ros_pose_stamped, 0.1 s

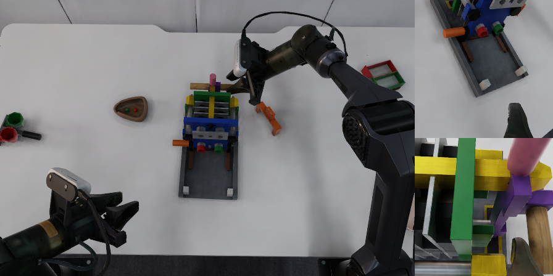R 451 -67 127, 3 67 -74, 100 -5 0, 32. L 128 154 235, 51 -63 -59, -46 -78 43, 40. Camera -1 1 858, 38 0 -92, -1 -100 0
right_pose: {position: {x: 0.4512, y: -0.0667, z: 0.1274}, orientation: {x: -0.676, y: -0.643, z: -0.262, w: 0.250}}
right_gripper: {position: 0.0321}
left_pose: {position: {x: 0.1282, y: 0.1543, z: 0.2347}, orientation: {x: 0.880, y: -0.148, z: 0.337, w: 0.298}}
left_gripper: {position: 0.0402}

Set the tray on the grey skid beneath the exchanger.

right_pose: {position: {x: 0.4486, y: -0.0994, z: 0.1470}, orientation: {x: -0.677, y: -0.653, z: -0.247, w: 0.232}}
right_gripper: {position: 0.0324}
left_pose: {position: {x: 0.1280, y: 0.1545, z: 0.2344}, orientation: {x: 0.881, y: -0.148, z: 0.337, w: 0.298}}
left_gripper: {position: 0.0405}
